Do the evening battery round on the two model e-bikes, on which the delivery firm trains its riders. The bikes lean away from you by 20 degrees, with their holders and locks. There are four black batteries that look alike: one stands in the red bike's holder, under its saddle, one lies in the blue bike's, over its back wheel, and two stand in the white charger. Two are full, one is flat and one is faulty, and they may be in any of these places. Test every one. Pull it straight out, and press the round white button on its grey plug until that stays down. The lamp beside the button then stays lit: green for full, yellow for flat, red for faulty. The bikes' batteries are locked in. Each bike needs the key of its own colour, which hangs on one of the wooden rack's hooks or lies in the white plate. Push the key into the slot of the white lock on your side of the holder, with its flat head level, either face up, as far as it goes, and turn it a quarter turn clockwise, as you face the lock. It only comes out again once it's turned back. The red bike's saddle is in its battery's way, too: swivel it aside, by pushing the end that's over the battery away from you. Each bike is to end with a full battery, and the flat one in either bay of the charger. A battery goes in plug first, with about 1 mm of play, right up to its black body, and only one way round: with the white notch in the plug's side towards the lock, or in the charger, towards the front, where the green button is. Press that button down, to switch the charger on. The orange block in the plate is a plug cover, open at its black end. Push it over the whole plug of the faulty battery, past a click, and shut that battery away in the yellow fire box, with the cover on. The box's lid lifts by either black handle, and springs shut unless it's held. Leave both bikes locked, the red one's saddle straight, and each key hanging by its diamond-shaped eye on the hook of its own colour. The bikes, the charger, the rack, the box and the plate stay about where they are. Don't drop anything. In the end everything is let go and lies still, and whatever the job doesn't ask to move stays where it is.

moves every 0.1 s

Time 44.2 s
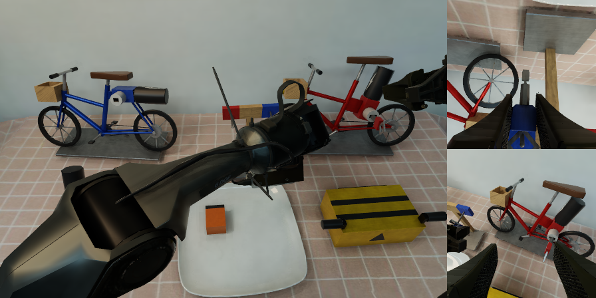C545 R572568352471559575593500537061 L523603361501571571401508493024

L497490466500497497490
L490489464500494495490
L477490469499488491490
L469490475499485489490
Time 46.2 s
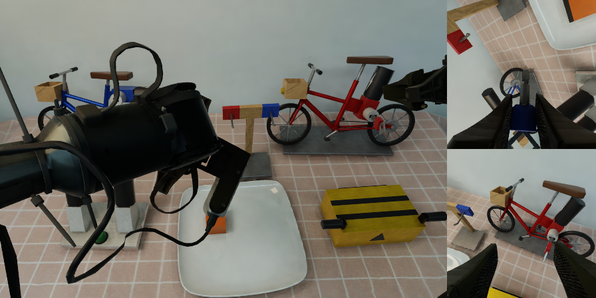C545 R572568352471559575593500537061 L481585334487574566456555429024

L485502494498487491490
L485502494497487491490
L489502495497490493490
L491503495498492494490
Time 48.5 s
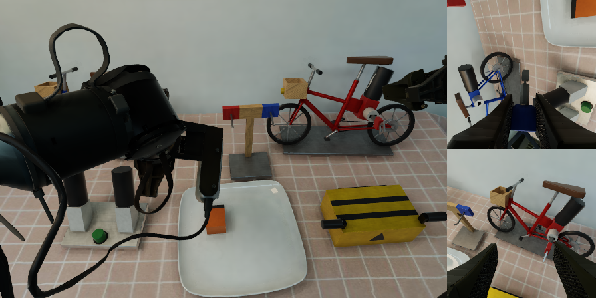C545 R572568352471559575593500537061 L471584332485579559491559419024

L481496499500482487490
L480492500501481485490
L480490501501480484490
L480491502501480484490
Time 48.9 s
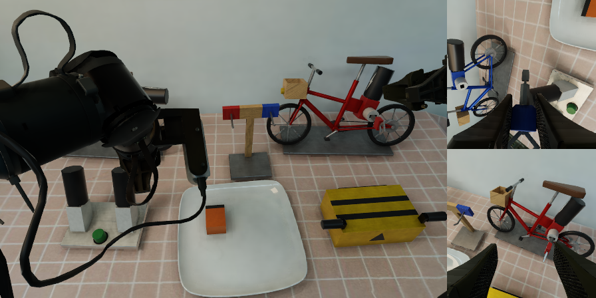C545 R572568352471559575593500537061 L464584332483582555517557420024

L481492503501480484490
L482491505502480484490
L484491507502480484490
L485490510502481484490
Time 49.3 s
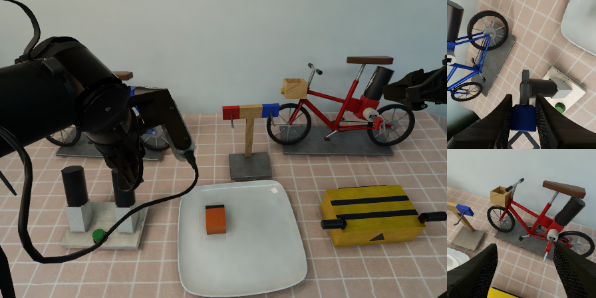C545 R572568352471559575593500537061 L457584333483585549544551426024

L486489513503481483490
L487489514503481483490
L487491517504481483490
L488492519504481484490
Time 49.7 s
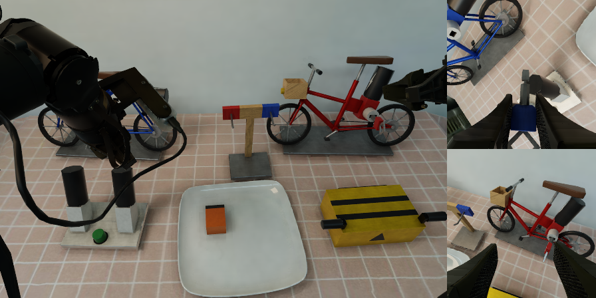C545 R572568352471559575593500537061 L451583336486588546567542439024

L487494522503481484490
L487495524503481484490
L487496526503481484490
L486496527504481484490
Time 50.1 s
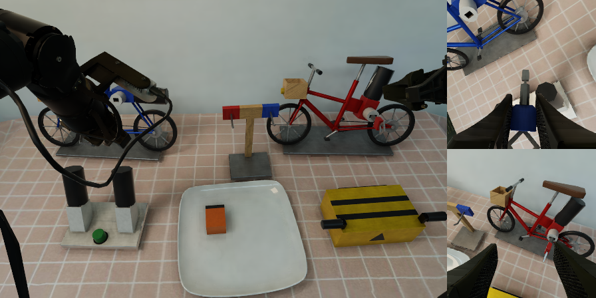C545 R572568352471559575593500537061 L445583342490590543585530457024

L485497529504481484490
L484497532504481484490
L483497535504481485490
L483498536504480485490
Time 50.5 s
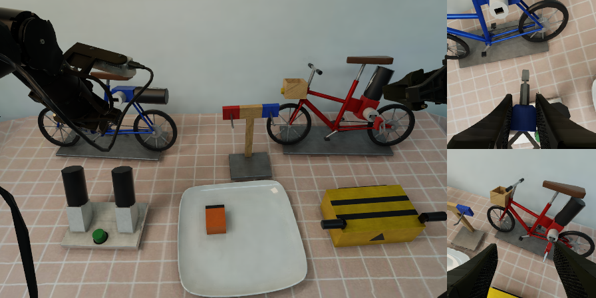C545 R572568352471559575593500537061 L439585350494591541596516478024

L486499537504483487490
L490500534504487489490
L493500530504491492490
L496498524504494495490
